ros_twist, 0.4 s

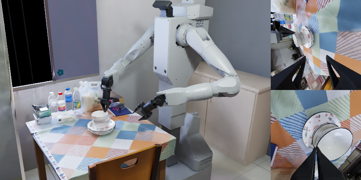R 592 -34 134, 17 13 -98, 89 41 21, 4. L 468 192 152, 46 -58 -67, -42 52 -74, 59. Base. Camera 1305 1521 911, -50 -80 -34, -85 53 0

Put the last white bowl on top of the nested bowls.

right_twist: {linear: {x: -0.016, y: 0.009, z: -0.053}, angular: {x: 0.01, y: 0.02, z: 0.01}}
right_gripper: {position: 0.000}
left_twist: {linear: {x: 0.000, y: 0.000, z: 0.000}, angular: {x: 0.00, y: 0.00, z: 0.00}}
left_gripper: {position: 0.060}
cmd_vel: {linear: {x: 0.000, y: 0.000}, angular: {z: 0.000}}
